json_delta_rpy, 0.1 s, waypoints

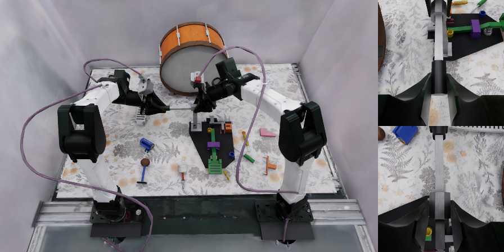R 377 10 159, 1 86 -51, 100 -1 0, 28. L 376 140 155, 1 -97 -26, -100 0 -2, 20. Camera -126 23 853, 51 2 -86, 0 -100 -2

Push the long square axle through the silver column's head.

{"right": {"rotation": {"roll": 0.5, "pitch": -0.1, "yaw": -0.2}, "grip": 0.00}, "left": {"position": {"x": 3.7, "y": -3.1, "z": -0.9}, "rotation": {"roll": -0.2, "pitch": 1.4, "yaw": -0.5}, "grip": 0.30}}
